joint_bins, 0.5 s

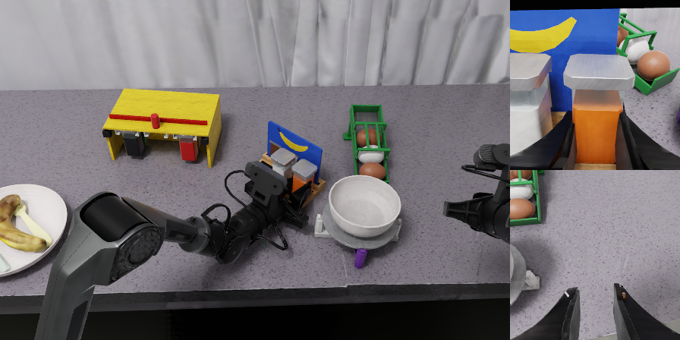R joints -25 45 -50 15 54 -18, 232 -351 186, 73 -14 -66, -18 -98 0, 23. L joints -42 122 -65 1 -46 -1, 422 -90 36, 74 -67 -11, -67 -74 0, 32. Camera -251 0 726, 72 0 -69, 0 -100 0

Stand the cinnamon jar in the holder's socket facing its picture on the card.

128 128 128 128 128 128 61 128 128 128 127 126 128 114
